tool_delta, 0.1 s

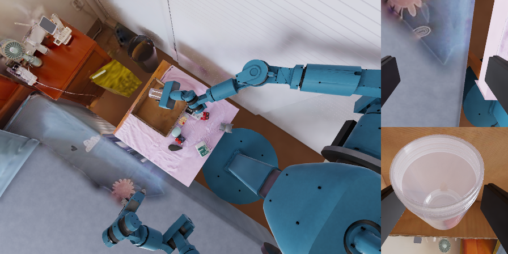R -177 999 237, -58 79 20, -28 3 -96, 64. L -258 863 -316, -2 100 1, 53 0 85, 72. Camera 1052, 0 100 5, 100 0 0

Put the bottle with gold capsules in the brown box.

R498500500500500500498 L502500498500500500500
